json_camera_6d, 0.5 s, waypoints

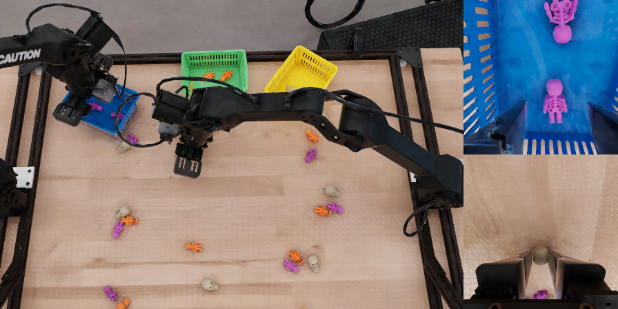R -105 -17 1072, -32 29 90, -16 92 -35, 19. L -328 -122 1097, 0 36 93, -37 87 -33, 38. Camera 1006, -1 -36 -93
{"right": {"position": [-0.105, -0.017, 1.072], "rotation": [0.933, 0.258, 0.253, -0.160, 0.922, -0.352], "gripper": 0.019}, "left": {"position": [-0.328, -0.122, 1.097], "rotation": [0.927, 0.349, -0.136, -0.374, 0.866, -0.331], "gripper": 0.038}}

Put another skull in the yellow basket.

{"right": {"position": [0.034, -0.123, 0.979], "rotation": [0.935, 0.255, 0.245, -0.163, 0.926, -0.341], "gripper": 0.000}, "left": {"position": [-0.256, -0.074, 0.945], "rotation": [0.984, 0.164, -0.075, -0.180, 0.917, -0.355], "gripper": 0.039}}
